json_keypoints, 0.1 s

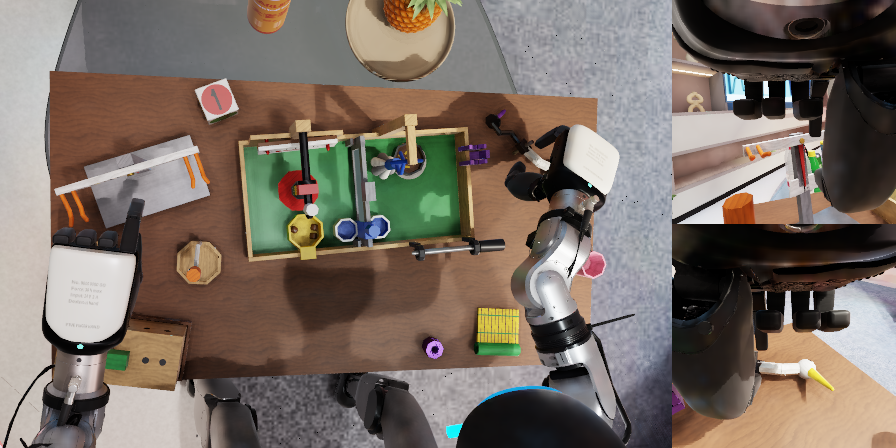R 390 -260 197, 17 -11 -98, -77 60 -20, 33, tips -30 -73 205, -28 -122 216, -11 -72 124, 12 -75 124, 33 -86 130. L 281 296 305, 67 -18 -72, 70 -16 70, 43, tips 3 73 201, 4 134 209, 10 76 122, 32 81 120, 54 87 122. Camera 314 189 1016, -4 -18 -98, 3 -98 18
{"right": {"points": [370.2, -247.4, 314.6, 410.8, -276.1, 202.3, 369.7, -244.2, 191.8], "thumb": [-29.9, -72.8, 205.2], "index": [-28.5, -122.3, 215.5], "middle": [-11.0, -71.5, 124.2], "ring": [12.1, -75.4, 123.9], "little": [32.5, -85.6, 130.3]}, "left": {"points": [200.3, 317.9, 391.2, 302.9, 290.8, 326.9, 258.7, 300.9, 283.1], "thumb": [3.3, 73.2, 201.1], "index": [4.4, 133.6, 208.9], "middle": [9.9, 76.1, 121.8], "ring": [32.2, 80.5, 120.1], "little": [53.6, 86.6, 121.6]}}

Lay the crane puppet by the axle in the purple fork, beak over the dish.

{"right": {"points": [372.2, -252.7, 309.2, 416.3, -288.8, 199.3, 369.8, -252.4, 185.4], "thumb": [-29.9, -73.1, 205.1], "index": [-28.4, -121.9, 215.4], "ring": [12.1, -75.5, 123.8]}, "left": {"points": [200.4, 318.0, 391.2, 305.1, 290.4, 329.0, 256.7, 301.4, 281.0], "index": [4.4, 132.8, 208.7]}}
